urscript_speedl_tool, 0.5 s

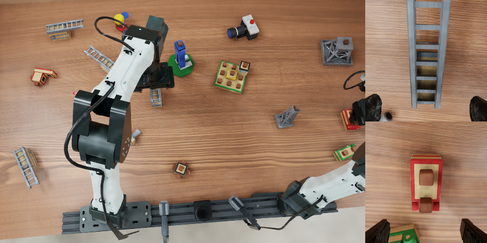R 524 805 266, 0 100 1, 99 0 11, 62. L -96 796 364, -1 100 -2, 99 1 12, 68. Camera 883, -1 95 31, 100 1 0

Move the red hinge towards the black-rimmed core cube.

speedl(in_tool([-0.001, 0.000, 0.001, 0.00, 0.00, 0.00]), a=5) # right
rq_move(90) # right
speedl(in_tool([0.000, 0.000, 0.000, 0.00, 0.00, 0.00]), a=5) # left
rq_move(72) # left
